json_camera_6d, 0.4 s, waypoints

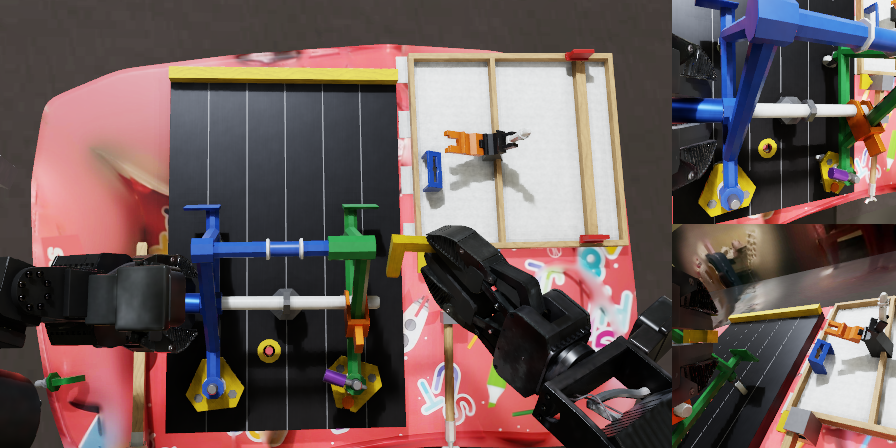R 100 28 710, -56 -56 61, -6 76 64, 12. L -158 83 757, 42 13 90, 1 99 -14, 21. Camera 858, 8 -14 -99
{"right": {"position": [0.100, 0.028, 0.710], "rotation": [0.823, -0.323, 0.467, -0.063, 0.765, 0.641], "gripper": 0.012}, "left": {"position": [-0.158, 0.083, 0.757], "rotation": [0.907, -0.068, -0.416, 0.009, 0.990, -0.142], "gripper": 0.021}}

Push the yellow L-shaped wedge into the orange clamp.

{"right": {"position": [0.089, 0.042, 0.713], "rotation": [0.824, -0.336, 0.456, -0.065, 0.743, 0.666], "gripper": 0.000}, "left": {"position": [-0.158, 0.084, 0.757], "rotation": [0.906, -0.068, -0.417, 0.010, 0.990, -0.142], "gripper": 0.004}}
